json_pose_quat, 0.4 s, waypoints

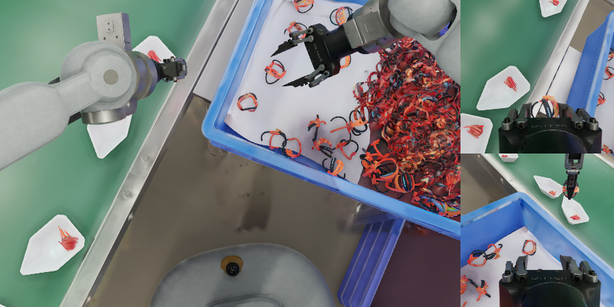R 495 -149 129, 3 65 -76, 95 22 22, 56. L 530 48 133, 32 -29 -90, -14 -96 25, 44. Camera 205 -6 1055, 16 -3 -99, -16 -99 0
{"right": {"position": [0.495, -0.149, 0.129], "rotation": [0.192, -0.555, -0.757, -0.286], "gripper": 0.056}, "left": {"position": [0.530, 0.048, 0.133], "rotation": [0.138, 0.974, -0.048, 0.172], "gripper": 0.044}}

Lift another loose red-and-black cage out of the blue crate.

{"right": {"position": [0.542, -0.186, 0.074], "rotation": [0.266, -0.495, -0.812, -0.159]}, "left": {"position": [0.568, 0.097, 0.091], "rotation": [0.075, 0.986, 0.074, 0.130], "gripper": 0.000}}
